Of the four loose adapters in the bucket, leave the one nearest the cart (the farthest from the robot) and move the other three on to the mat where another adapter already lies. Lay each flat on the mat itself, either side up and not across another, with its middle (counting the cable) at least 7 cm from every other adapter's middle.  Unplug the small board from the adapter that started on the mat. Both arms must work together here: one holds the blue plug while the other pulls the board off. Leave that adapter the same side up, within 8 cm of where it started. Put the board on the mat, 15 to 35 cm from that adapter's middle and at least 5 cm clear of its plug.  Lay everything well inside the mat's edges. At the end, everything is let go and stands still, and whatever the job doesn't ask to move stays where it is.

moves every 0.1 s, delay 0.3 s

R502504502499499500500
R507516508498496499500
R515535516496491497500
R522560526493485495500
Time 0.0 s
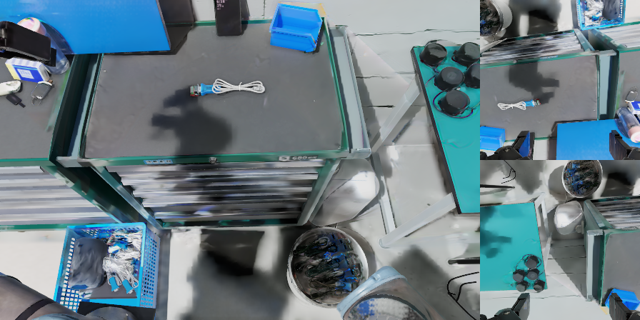C564 R600586318505588547400502507088 L421588331506588548401501511087

R527586534490479494500
R526612539487473492500
R519594531489477494500
R513612530488473493500
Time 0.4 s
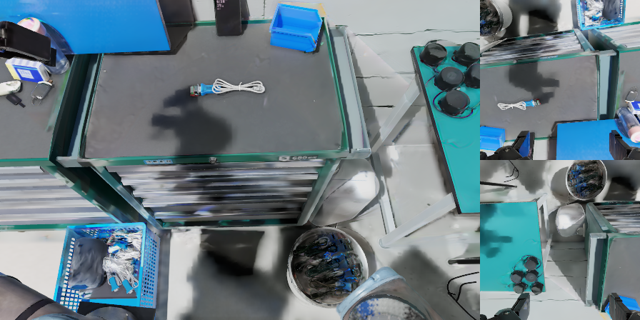C564 R604595322504590544400505499088 L421588331506588548401501511087

R504628525487469493500
R501605518489475494500
R492623513488470493500
R481635503486466493500
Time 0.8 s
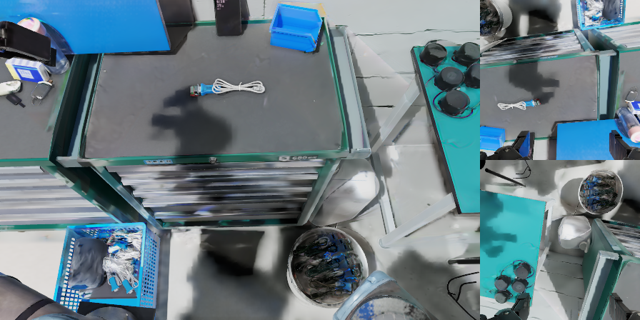C564 R609621331501594535403510476088 L421588331506588548401501511087

R482610500489472495500
R472621490487468494500
R464625478486466494500
R469599479489473495500
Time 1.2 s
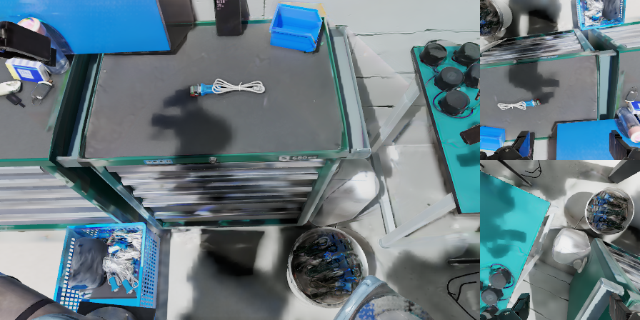C564 R607651334499597525413511452088 L421588331506588548401501511087

R463602469488470495500
R460598461488469496500
R457595454488468496500
R457586450488469497500
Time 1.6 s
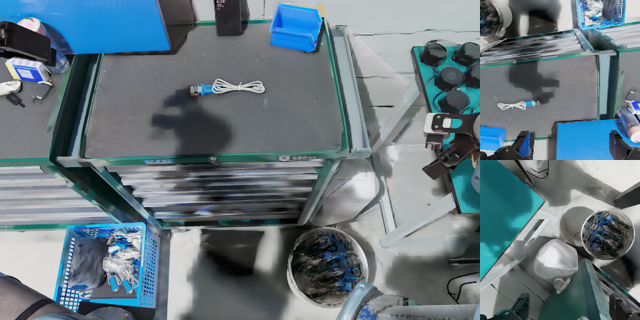C564 R600677330498599514428509431088 L421588331506588548401501511087

R462570453490473497500
R471551462492480498500
R481532474495487499500
R489518484497492499500
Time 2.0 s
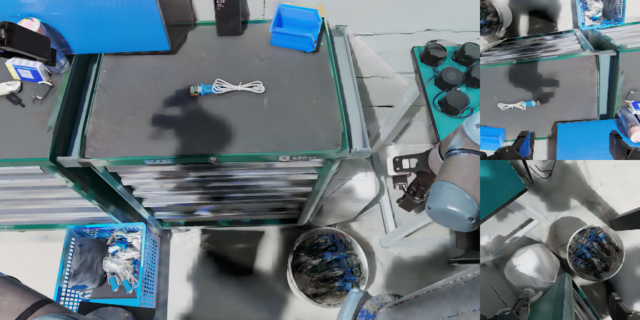C564 R590699319499600504449503414088 L421588331506588548401501511087

R494509491498496500500
R497505495
R498502497
R499501498
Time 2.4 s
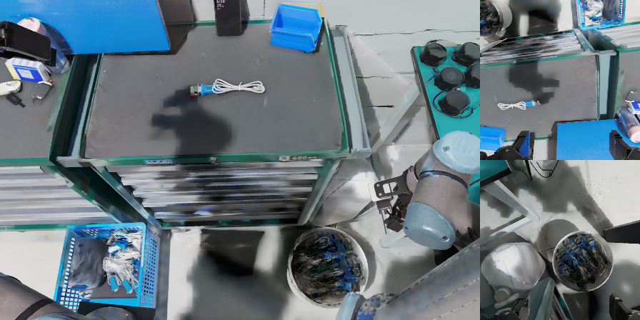C564 R586707314500600501458500409088 L421588331506588548401501511087

hold
hold
hold
hold
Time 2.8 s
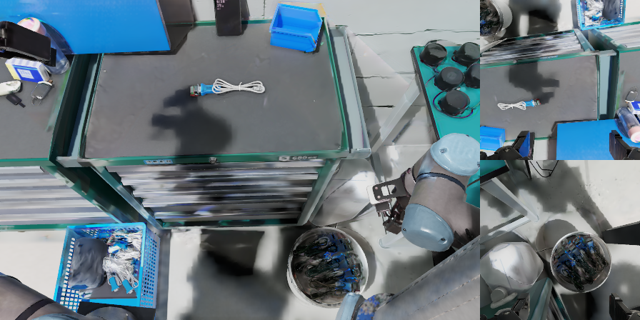C564 R586707313500600499459499409088 L421588331506588548401501511087

hold
R501502502
R502508504500497501500
R504519507500494502500
R507531511499490503500
R509545513499487505500
R510559513498483507500
R510573512498480508500
R509586508498478510500
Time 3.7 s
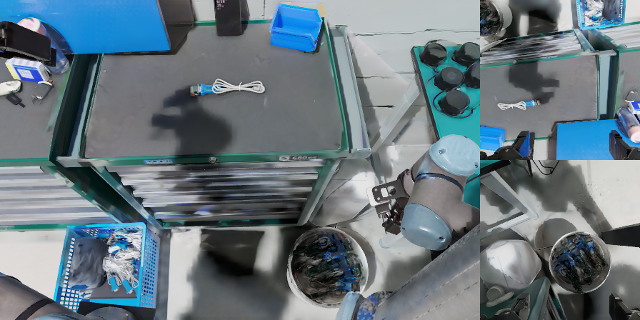C564 R586713314498600499464498407088 L421588331506588548401501511087

R506598503499476511500
R502606496500475512500
R496612488501474512500
R490614480501474512500
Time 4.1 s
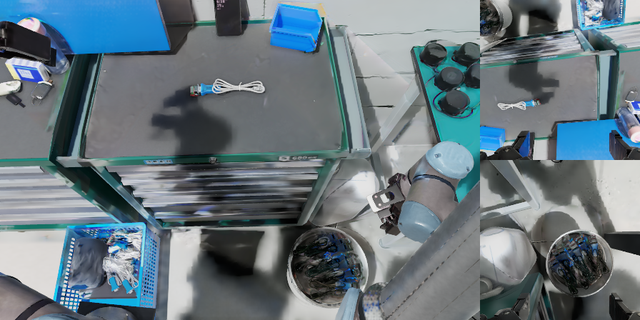C564 R589730316491600495481494402088 L421588331506588548401501511087

R483613472502475512500
R478609466503476512500
R473601461503478512500
R471590460504480511500
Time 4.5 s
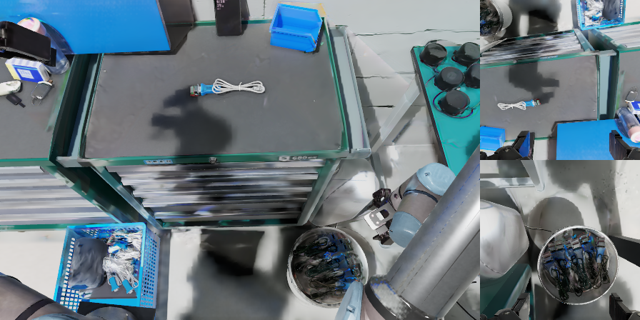C564 R588757313482598493503493400088 L421588331506588548401501511087

R471577462504483510500
R474562467503486508500
R480544475503490506500
R487528484502494503500
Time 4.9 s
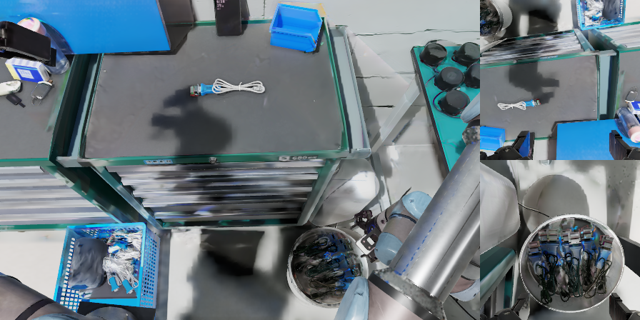C564 R582778305475596491520496402088 L421588331506588548401501511087

R492516491501497502500
R496508496
R499504498
R500502500
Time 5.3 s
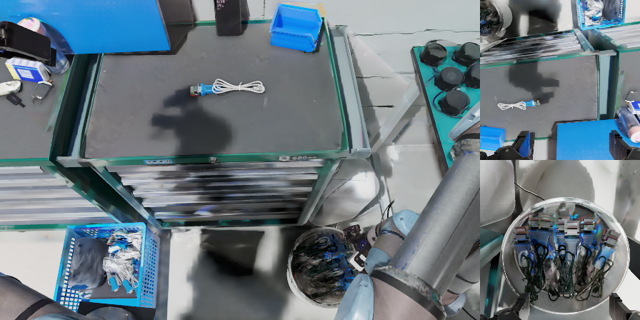C564 R577791298471595490530500404088 L421588331506588548401501511087

hold
hold
hold
hold
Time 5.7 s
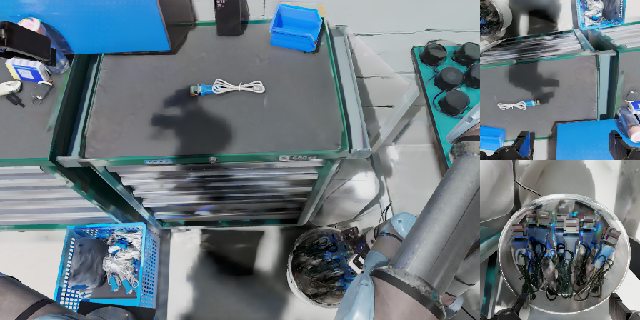C564 R576792298470595490530500405088 L421588331506588548401501511087

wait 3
R502506495500502501500
R507519482499508504500
R509536465497516509500
R507551450497524513500
R498559442498530517500
R489556445499531517500
R484545457500527515500
R485530473500519510500
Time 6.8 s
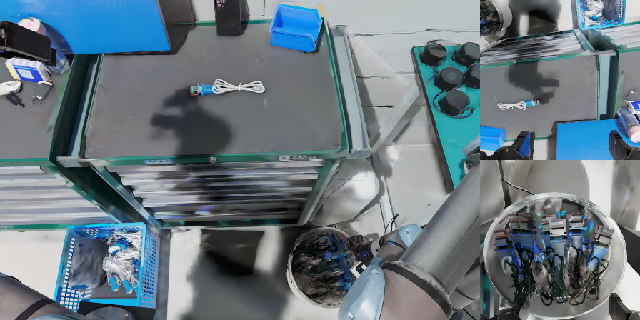C564 R579801289462592493516499401088 L421588331506588548401501511087

R489517485501511506500
R493509493500506503500
R496504497500503502500
R498502498
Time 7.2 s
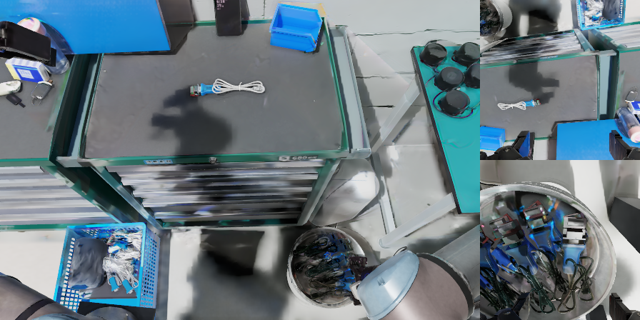C564 R576811280452588501496500400088 L421588331506588548401501511087

hold
hold
hold
hold
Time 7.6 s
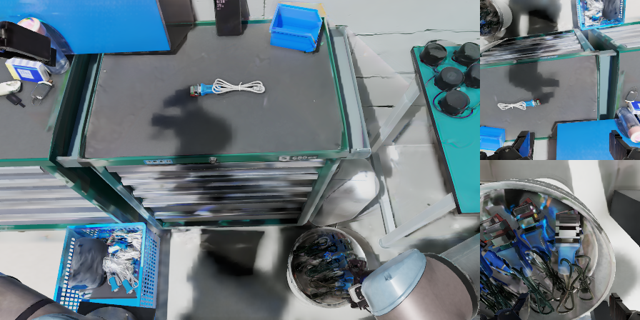C564 R575812278450587503493500400088 L421588331506588548401501511087

hold
hold
R498504501500500499460
R495508502500500499460
R493512502500500499460
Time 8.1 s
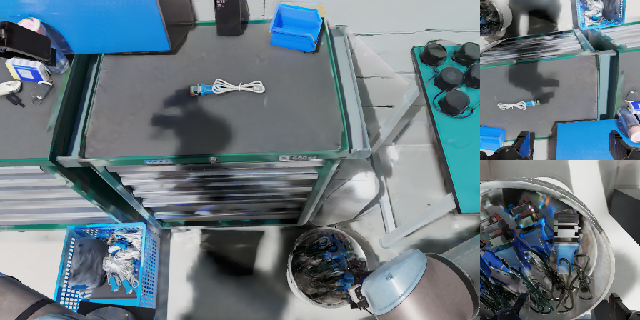C564 R575812278450586504492500400088 L421588331506588548401501511087

R491515503
R490516503500500500460
R490517503500500500468
R490517502500500500482
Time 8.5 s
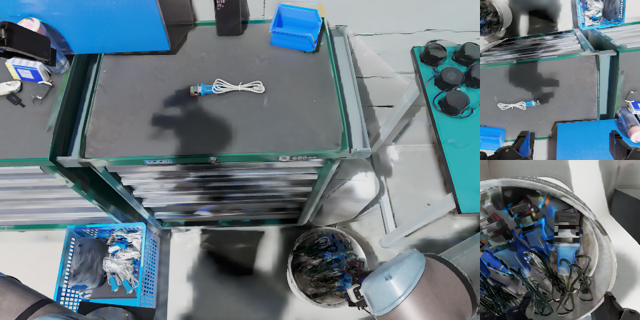C564 R574814279450587503492500400071 L421588331506588548401501511087

R492513501500500500485
R494509501500500500490
R497506501
R498503501
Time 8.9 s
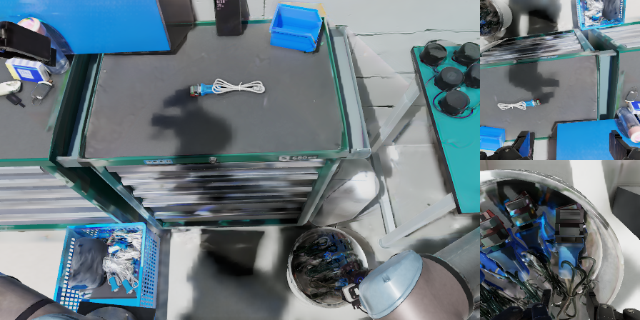C564 R571818279450587503492500400035 L421588331506588548401501511087

hold
hold
hold
hold
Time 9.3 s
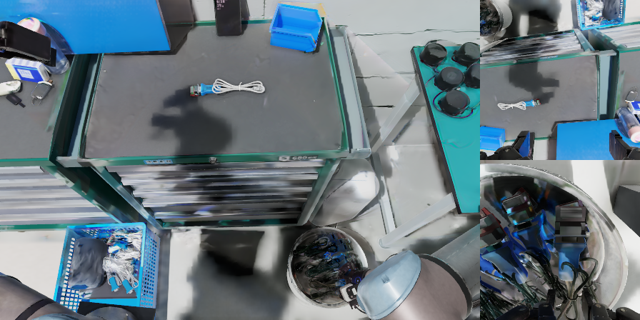C564 R571820279450587503493500400032 L421588331506588548401501511087

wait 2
R498503500498500500500
R496507500496500501500
R494510500495500501500
R493512500494500501500
R493513500495500501500
R493512500496500500500
R494510499
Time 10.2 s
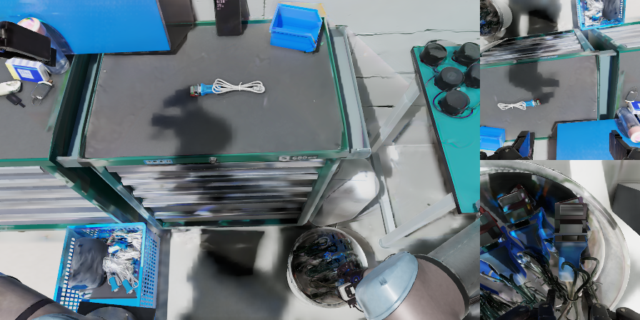C564 R570821279450586501492497400032 L421588331506588548401501511087

R495508499
R497506499499500500468
R498503499500500500468
R499502499500500500468
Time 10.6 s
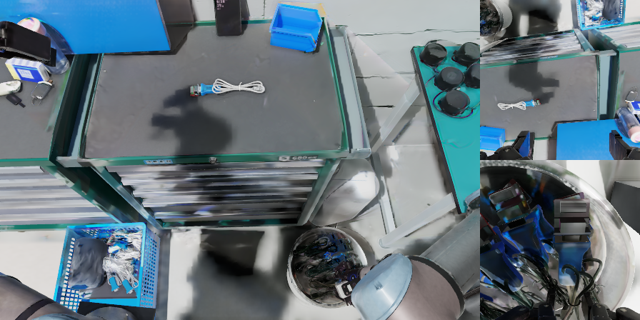C564 R568824280450586498492494400032 L421588331506588548401501511087

hold
R500500500500500500476
R500500500500500500486
R500495500500500500486
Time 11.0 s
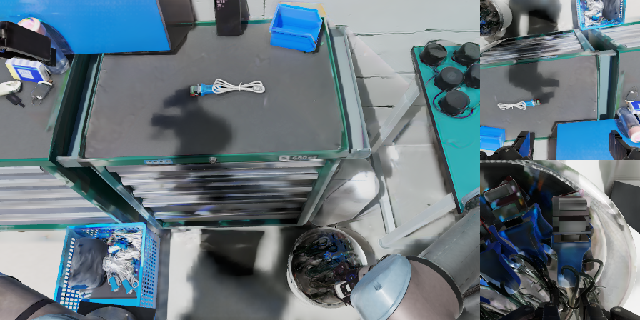C564 R567825279450586498492493401015 L421588331506588548401501511087

R500490500500500500486
R500485500
R501481500
R501479500
R501479500
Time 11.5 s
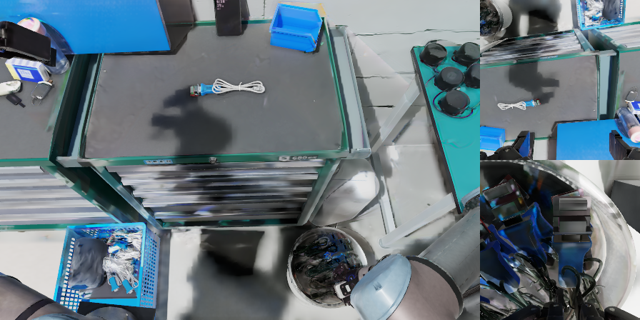C564 R567824279450586498492493401014 L421588331506588548401501511087

R501478500
R501478500
R501483500
R500488500
